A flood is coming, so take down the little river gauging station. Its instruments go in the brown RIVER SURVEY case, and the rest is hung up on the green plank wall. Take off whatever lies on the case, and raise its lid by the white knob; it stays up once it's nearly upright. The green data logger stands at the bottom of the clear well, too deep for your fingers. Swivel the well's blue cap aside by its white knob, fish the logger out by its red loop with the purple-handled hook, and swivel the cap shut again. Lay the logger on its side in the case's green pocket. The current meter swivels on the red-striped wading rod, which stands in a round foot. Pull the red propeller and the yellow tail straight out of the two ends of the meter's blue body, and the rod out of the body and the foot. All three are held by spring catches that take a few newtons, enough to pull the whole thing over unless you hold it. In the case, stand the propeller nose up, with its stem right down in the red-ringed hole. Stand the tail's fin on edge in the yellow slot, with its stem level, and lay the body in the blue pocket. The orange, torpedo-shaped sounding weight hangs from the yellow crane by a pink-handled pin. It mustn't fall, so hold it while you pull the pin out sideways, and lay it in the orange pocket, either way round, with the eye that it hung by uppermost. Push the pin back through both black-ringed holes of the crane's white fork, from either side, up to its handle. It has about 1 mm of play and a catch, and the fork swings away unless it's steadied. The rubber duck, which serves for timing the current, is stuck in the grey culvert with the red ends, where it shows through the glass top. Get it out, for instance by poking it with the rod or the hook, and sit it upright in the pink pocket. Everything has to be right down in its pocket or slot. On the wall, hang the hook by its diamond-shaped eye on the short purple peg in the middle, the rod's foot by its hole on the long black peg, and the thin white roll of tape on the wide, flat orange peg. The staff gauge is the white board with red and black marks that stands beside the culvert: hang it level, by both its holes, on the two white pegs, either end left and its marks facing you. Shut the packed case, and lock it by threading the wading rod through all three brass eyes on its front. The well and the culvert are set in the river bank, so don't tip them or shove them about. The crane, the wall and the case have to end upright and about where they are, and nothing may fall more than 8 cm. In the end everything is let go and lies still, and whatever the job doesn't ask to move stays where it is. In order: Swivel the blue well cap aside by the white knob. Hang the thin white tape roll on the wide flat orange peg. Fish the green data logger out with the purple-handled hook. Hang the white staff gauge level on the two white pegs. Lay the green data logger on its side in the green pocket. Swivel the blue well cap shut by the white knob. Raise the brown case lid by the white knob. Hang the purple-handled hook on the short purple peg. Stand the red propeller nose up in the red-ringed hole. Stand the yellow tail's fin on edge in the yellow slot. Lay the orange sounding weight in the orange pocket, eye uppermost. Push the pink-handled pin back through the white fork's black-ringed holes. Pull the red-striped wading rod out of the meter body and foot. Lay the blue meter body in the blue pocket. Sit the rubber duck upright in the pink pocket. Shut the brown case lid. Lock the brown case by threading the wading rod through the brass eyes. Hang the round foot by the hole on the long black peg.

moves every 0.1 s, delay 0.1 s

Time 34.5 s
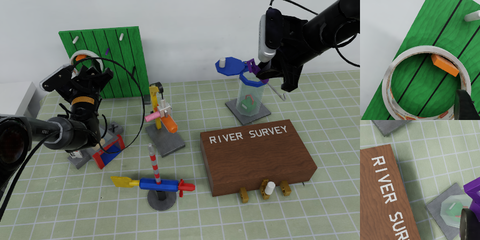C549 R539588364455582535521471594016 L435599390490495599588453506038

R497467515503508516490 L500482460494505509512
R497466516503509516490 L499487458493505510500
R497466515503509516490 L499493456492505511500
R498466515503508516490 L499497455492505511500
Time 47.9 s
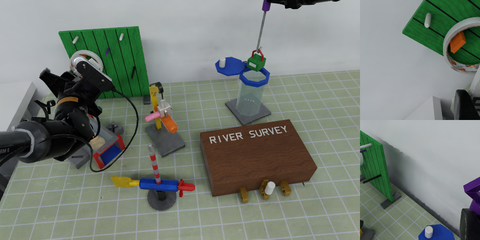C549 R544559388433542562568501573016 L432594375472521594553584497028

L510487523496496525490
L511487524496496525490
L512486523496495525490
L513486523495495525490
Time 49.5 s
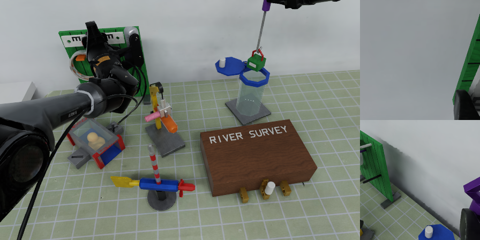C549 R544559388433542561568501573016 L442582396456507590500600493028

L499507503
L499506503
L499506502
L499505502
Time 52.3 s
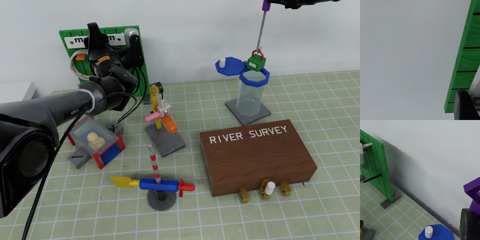C549 R544559388433542561568501573016 L442585399458509590501600490028

L500501506
L501502504
L501502503
L501503501
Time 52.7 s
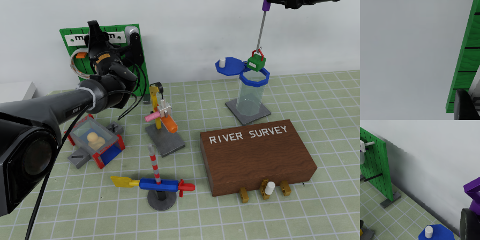C549 R544559388433542561568501573016 L442585401458508590500600491028

L500503501
L500503500
L499502500
L499502500
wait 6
L501500498
L503499497
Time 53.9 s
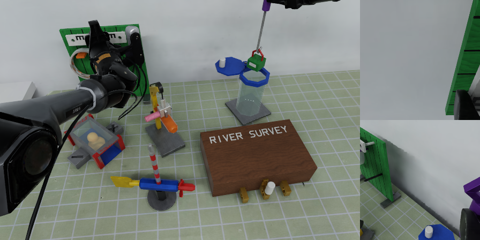C549 R544559388433542561568501573016 L442585401458509590500600490028

L503500495
L502499492
L502496490
L502496489
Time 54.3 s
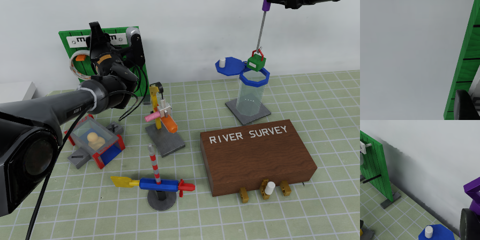C549 R544559388433542561568501573016 L442586400458510590501599489028

L502497490
L503497492
L501497495
L500497497
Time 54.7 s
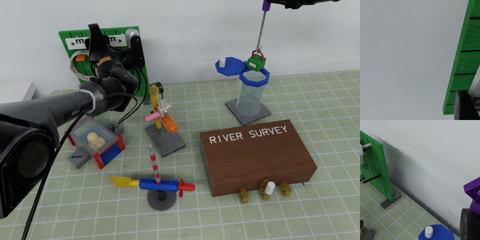C549 R544559388433542561568501573016 L442586398458510590501599489028

L500497498
L501497499
L501497499
L501497499
L501497499
L501497499
L501497499
L501497499
L500498499
L500498499
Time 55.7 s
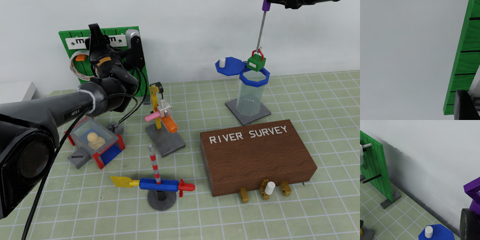C549 R544559388433542561568501573016 L442586398458510590500599489028

L500498499
L500498499
L500498499
L500498499
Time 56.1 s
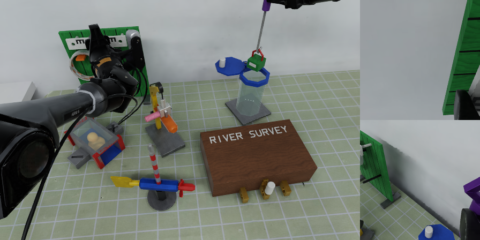C549 R544559388433542561568501573016 L442586398458509590500599490028

L500498499
hold
L500500499
L501499498
L501499498
L501498498
L501497498
L501498498
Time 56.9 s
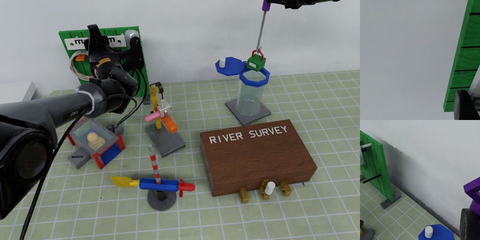C549 R544559388433542561568501573016 L442585397458509590500599490028

hold
L499501500
L498502502
L499502502
L501502503
L500502503
L500502504
L500502505
L500502505
L501502506
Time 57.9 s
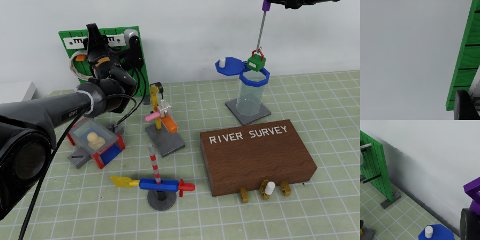C549 R544559388433542561568501573016 L442585397458509590500600490028

L501503506
L501503508
L500504508
L500504509
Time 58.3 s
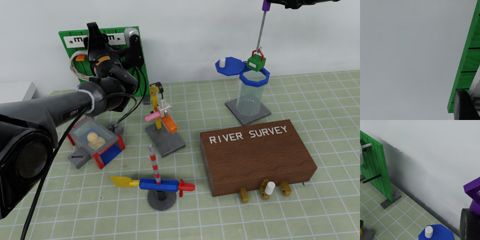C549 R544559388433542561568501573016 L442584398458508590500600491028

L500505509
L500505508
L501506506
L500507504
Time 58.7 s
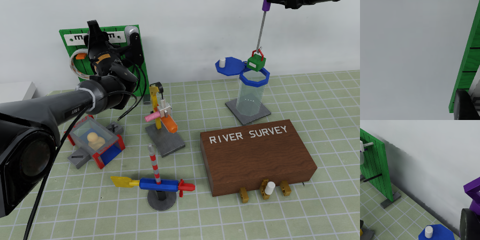C549 R544559388433542561568501573016 L442584400458507590500600492028

L500507504
L500507504
L500507504
L501506503
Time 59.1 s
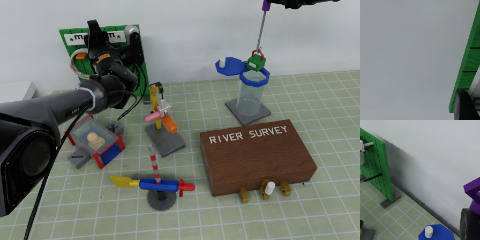C549 R544559388433542561568501573016 L442584400458508590500600492028

L501506502
L500503501
L498499500
hold
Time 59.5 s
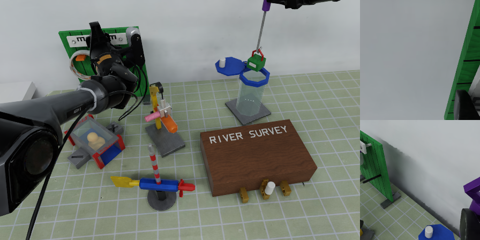C549 R544559388433542561568501573016 L442586401459509591500599490028

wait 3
R494500491500499499490 L499500502
R489499482500497499490 L499500504
R484500471499496498490 L499500506
R481498464500495498490 L499500508
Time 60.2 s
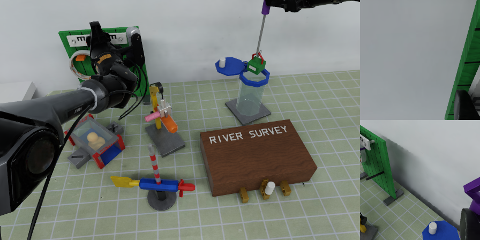C549 R542560384433544559567502574016 L442586402458509590500600490028

R479498461501495499490 L499500508
R479500461501495499490 L499500507
R478502462501495499490 L499499504
R478503462501495499490 L499499502
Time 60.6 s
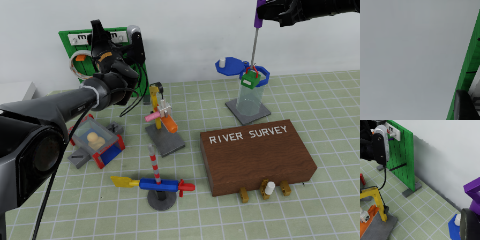C549 R536560373430546555562501578016 L442586404458509590500599490028

R478503461501494500490
R478504461501494500490
R478504462501494500490 L499499500500500499517
R478504462501494500490 L499499500500500499517
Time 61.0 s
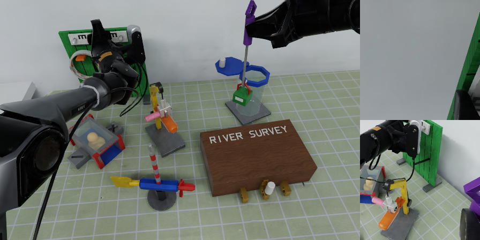C549 R528562359427547549556501583016 L442586404458509590500599490029

R479504461501494501490 L499499500500500499515
R479505461501494501490 L502499500
R480505460501493501490 L506497488
R481505460501493501490 L508496477
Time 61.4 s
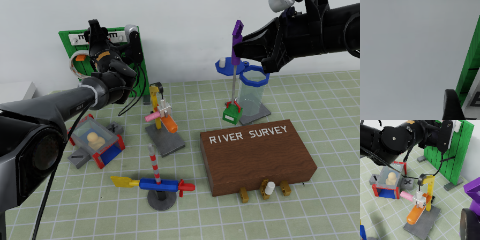C549 R521564348423547544550500586016 L440586404457510590501599489044

R482505460501493501490 L508498465498503498500
R482506460501493501490 L510498459497505497500
R483506459501493501490 L511503460494509493526
R483507459501493501490 L512509462490511490526
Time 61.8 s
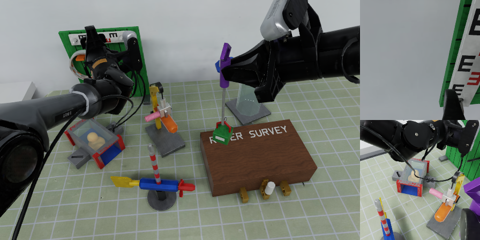C549 R515566335420546538543500590016 L442586394460514591503599486050

R484507459500493501490 L516515463487514487514
R485507459500493501490 L518518462486515487500
R487507459500492501490 L518521460485515486500
R488507459500492502490 L517521458485515486500
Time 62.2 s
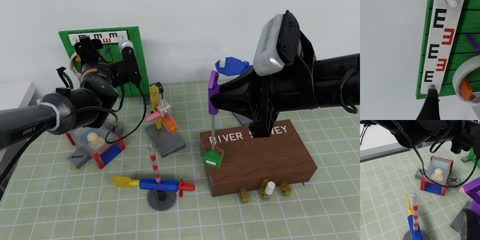C549 R509568320416546530534500594016 L447589380479532592512595470069

R492505471500495501490 L512516469489510489500
R492505472500495501490 L512516469490510489500
R492505469500495501490 L513517465489510489500
R494505473500495501490 L511516469490509490500
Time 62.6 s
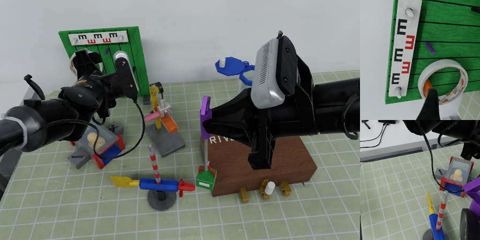C549 R505570311414545524527501596016 L450593370494545589519588457069

R494505471500494502490 L514516467489510491500
R494506468500494502490 L515517464488511490500
R495505472500495501490 L514515468490510492500
R496506470500494501490 L515517465488510491500
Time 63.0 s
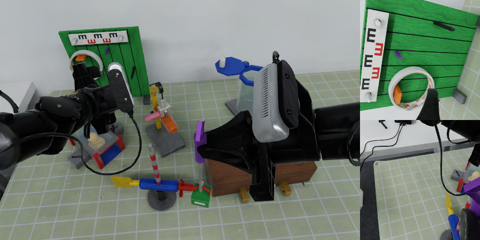C549 R503571303412543519521501598016 L453596362507553585521582447069

R496506468499494501490 L516518462487511490500
R497506472499494501490 L514516467489509491500
R498505475499495501490 L516516465488510491500
R499505476500495501490 L517516462487511490500
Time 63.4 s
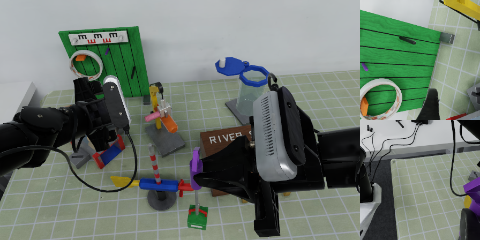C549 R502572294410543512514501599016 L457600352521561577522573436069

R499505480500496501490 L515514466488509491500
R500504487 L516515462487510491500
R500503494 L517515459486510491500
R501502497 L514514462487509492500
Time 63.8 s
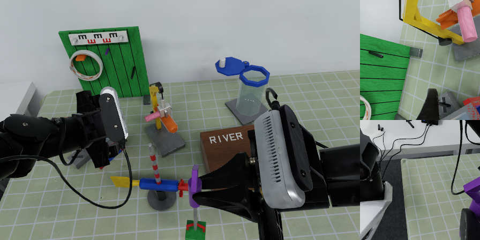C549 R501573289410542509510501599016 L461603342534566567522564426069

R501502498 L516514459486510492500
R501502498 L516514457486510491500
R501502498 L515512459487509492500
R501501498 L516512457486509492500
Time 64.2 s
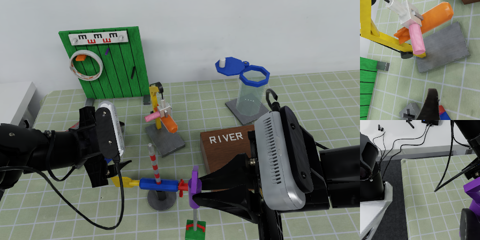C549 R501574288410542509510501599016 L465606331546571554518552416069

L517510455485510491500
L516510458486509492500
L518509456485510492500
L520508454485510491500
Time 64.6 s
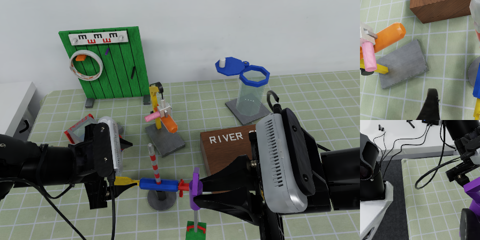C549 R501574288410542509510501599016 L470608320557572540513540409069

L518507459486509492500
L520506458484511492500
L522504458483511491500
L519504463485509492500
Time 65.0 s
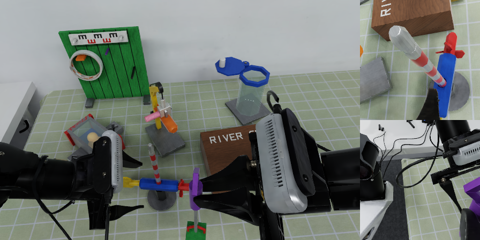C549 R501574288410542509510501599016 L475609309566572524506527404069

L520505466485509493500
L521504471486509494500
L521503474486508494500
L518502477488507494500
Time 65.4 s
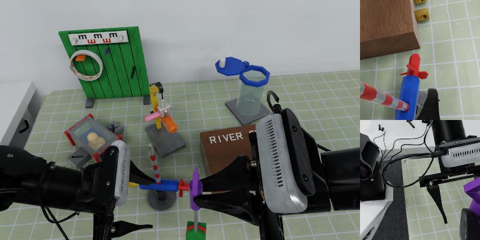C549 R501574288410542509510501599016 L481609301571569509498515401069

L512501485491504496500
L511500488493504496500
L511500489493504497500
L512500488493504497500
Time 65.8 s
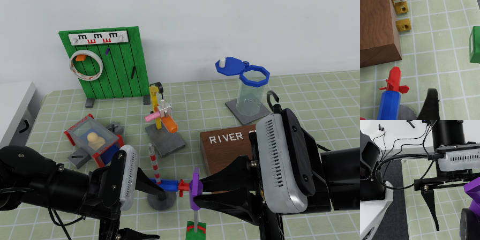C549 R501574288410542509510501599016 L484610297574567501493508401069

L512500489493503497500
L511500489493503497500
L511499489493503497500
L509499490494503497500
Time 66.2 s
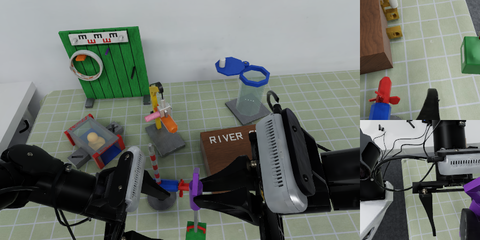C549 R501574288410542509510501599016 L487610295575566496490505401069

L507500492495502497500
L505500494496502498500
L504500494496501498500
L503500494497501499500
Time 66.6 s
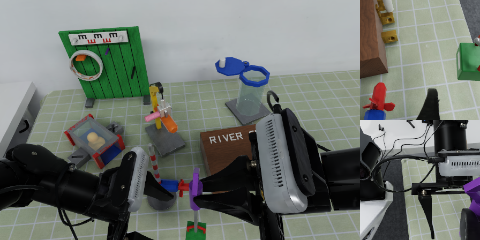C549 R501574288410542509510501599016 L488609294576565493489502401069

L503500494497501499500
L502501495497501499500
L502501496
L501501498
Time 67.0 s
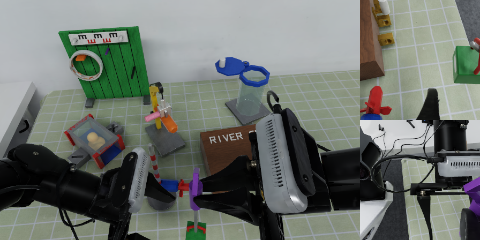C549 R501574288410542509510501599016 L489609293576564492488501401069

hold
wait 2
L506505498
L512510498
L517516498
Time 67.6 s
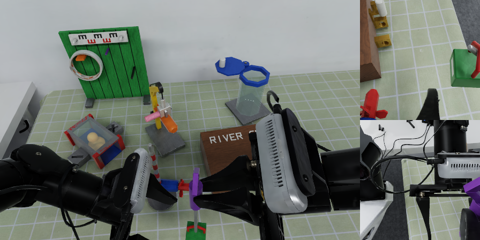C549 R501574288410542509510501599016 L491610292577563489488499401069

L520520499
L519520500
L517518501
L513515502
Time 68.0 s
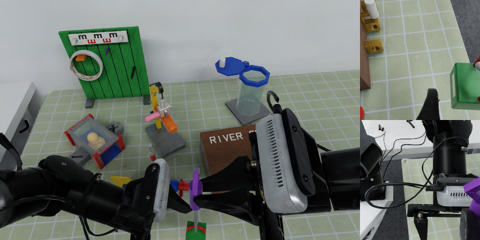C549 R501574288410542509510501599016 L497615291577563489488497401069

L510512502
L505508502
L502505502
L500503501
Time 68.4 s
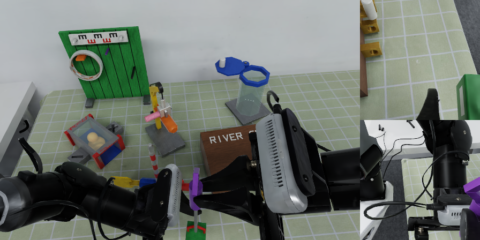C549 R501574288410542509510501599016 L501618291577563490489498401069

L499503501
L498503501501500501460
L498502502501500501460
L498502502501500500460
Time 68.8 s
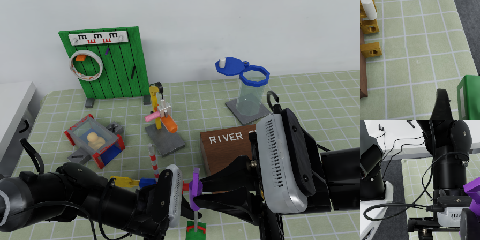C549 R501574288410542509510501599016 L501619291577563490489498401037

L499501501501500500464
L499501501501500500467
L499501500500500500467
L499501500500499500467
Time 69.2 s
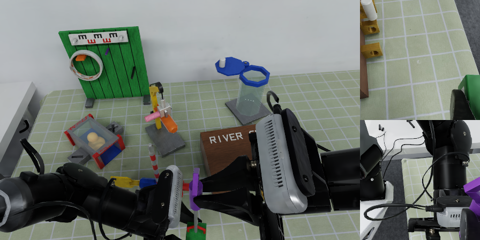C549 R501574288410542509510501599016 L501619291577563490488499401034

hold
hold
R500504500
R499507500
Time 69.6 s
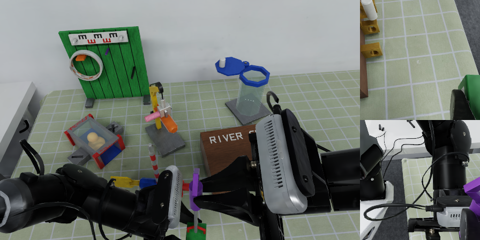C549 R501574288410542509510502599016 L501619291577563490489499401034

R499509497
R499510494
R499507488 L501498501
R498503485 L501498500
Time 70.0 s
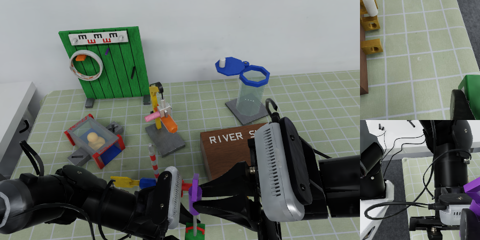C549 R501576287410542509511501599016 L500620291577564491489499401034

R498492486 L501498500
R498483487 L501498500
R499476490
R499471492 L500500504
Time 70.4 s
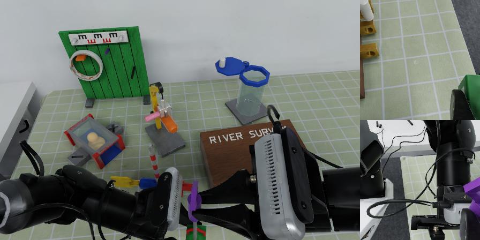C549 R501575284411544512513499599016 L501619289578562489487498401034

R499474493498498502490 L493497511504495503490
R498479491497498503490 L487493516507492505490
R498483491497498504490 L480486523511488506490
R498487490497498503490 L474481529513485507490
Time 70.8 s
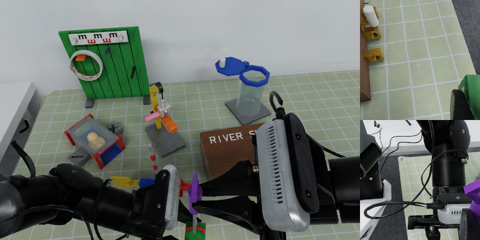C549 R501570285411543513513497599016 L499615291577563495490504401034

R498491489496497502490 L477485526510487505490
R498496487495496501490 L477482527510486504490
R499500487494496500490 L475477530512485503490
R499503487494496500490 L476476531512485503490
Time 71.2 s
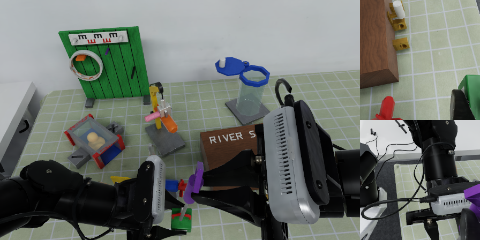C549 R501567286410541515514496599016 L494610295575566507497514401034

R500507491491499499490 L474473534513484503490
R501510499491503499490 L474469534514484503490
R502511516497509498490 L481471520511490502490
R503513523497513498490 L482470517511491502490
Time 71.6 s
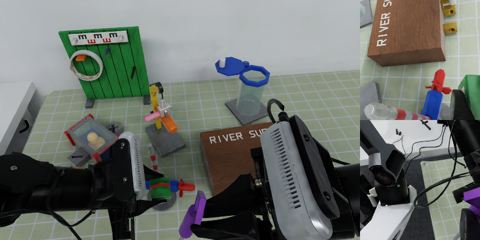C549 R500569278410543502508513599016 L485602306568566530514529405034

R504515526495516497490 L481468518512490502490
R504514527496515497490 L484471516510492501490
R504515527496516498490 L483469517511491501490
R504516528495516498490 L482467517511490502490
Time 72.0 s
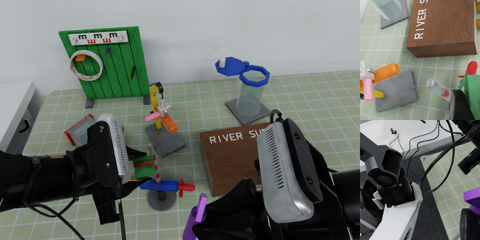C549 R501572278411545504517527595016 L479594312563564545522540411034

R504516528497515498490 L483469515511491502490
R504516528496516497490 L481467515511490502490
R504518528495516496490 L480465516512490502490
R504517528496515497490 L483467514510491502490
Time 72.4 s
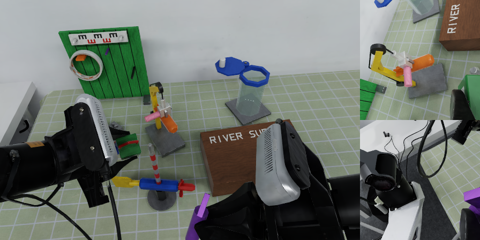C549 R502577280413548507530541586016 L472583318555559560531552421034

R504520528495516497490 L484468513510491502490
R504522529493518497490 L485469513510491502490
R504525530490520496490 L490477509508494501490
R504526529489520496490 L495485505505497500490
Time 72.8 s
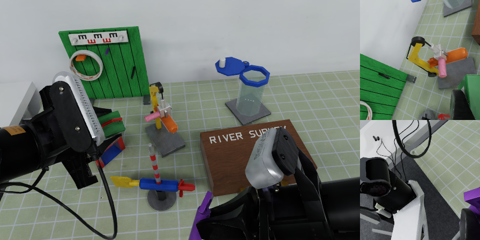C549 R503582282415552510542555572016 L466575322546554570537561430034

R504526528490520496490 L499491501
R504525528490519496490 L501493499
R504525528491519496490 L501493499
R504525528491519496490 L501493499
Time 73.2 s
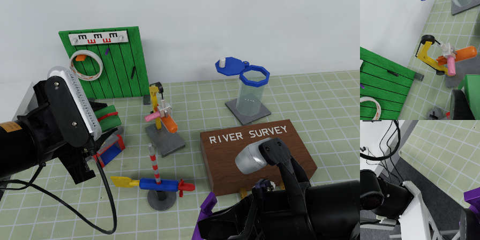C549 R504590283419558511555567549016 L466575322546553571537561430034

R504525528491520496490 L501494499
R503524527491519496490 L501496499
R503524526491519497490 L501498499
R503524525491519497490
